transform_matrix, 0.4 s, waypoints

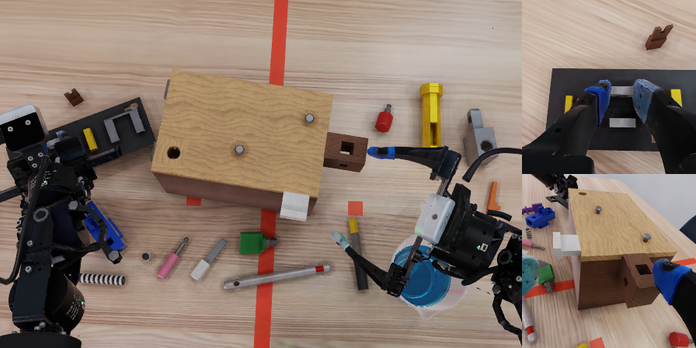R 279 -93 146, 39 91 -14, 92 -37 15, 95. L 348 284 47, 69 32 -65, 43 -90 0, 20. Camera 128 1 819, 24 1 -97, 6 -100 0
right matrix: -0.086 0.915 0.394 0.279 0.193 -0.372 0.908 -0.093 0.977 0.154 -0.145 0.146; gripper: 0.095
left matrix: 0.589 0.427 0.686 0.348 0.280 -0.904 0.322 0.284 0.758 0.002 -0.653 0.047; gripper: 0.020

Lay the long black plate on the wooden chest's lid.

left matrix: 0.609 0.290 0.738 0.373 0.221 -0.956 0.194 0.271 0.762 0.045 -0.646 0.141; gripper: 0.000
